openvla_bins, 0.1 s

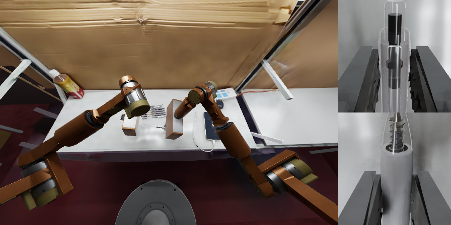R -17 78 547, -34 45 83, -3 87 -49, 10. L -167 58 517, -22 47 86, 3 -87 49, 10. Base. Camera 558, 1 -48 -88

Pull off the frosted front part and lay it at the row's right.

129 128 128 128 128 128 23 128 128 128 128 128 128 20 128 128 128
